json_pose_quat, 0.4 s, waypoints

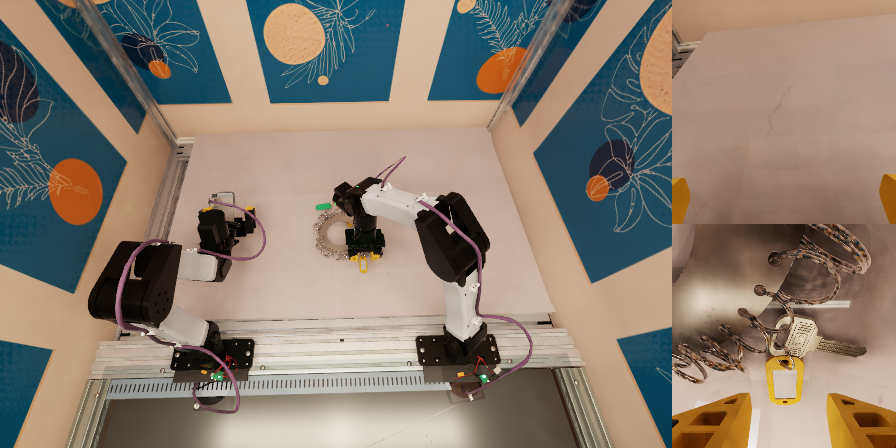R 247 -86 31, -23 -2 -97, 2 -100 2, 36. L 385 300 78, 92 10 -37, 7 -99 -11, 93. Camera -114 -10 849, 50 0 -87, -2 -100 -1
{"right": {"position": [0.247, -0.086, 0.031], "rotation": [0.011, 0.993, 0.009, -0.117], "gripper": 0.036}, "left": {"position": [0.385, 0.300, 0.078], "rotation": [0.063, -0.828, 0.000, -0.557], "gripper": 0.093}}

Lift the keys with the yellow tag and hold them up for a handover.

{"right": {"position": [0.248, -0.084, 0.013], "rotation": [0.005, 0.994, 0.003, -0.107], "gripper": 0.035}, "left": {"position": [0.385, 0.300, 0.079]}}
